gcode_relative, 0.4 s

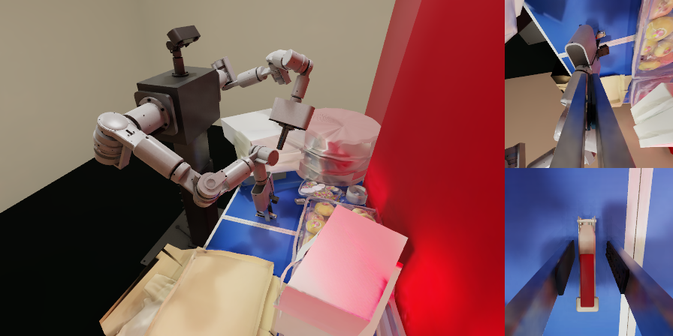R 434 -119 19, 21 0 -98, 3 -100 0, 34. L 439 -23 316, -15 -48 -87, 97 -23 -4, 0. Camera 634 -874 803, -29 77 -56, 94 35 0

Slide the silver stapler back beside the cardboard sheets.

T1 G91 G1 X0.4 Y3.1 Z-1.1 A0.0 B-0.5 C0.3 S24.5
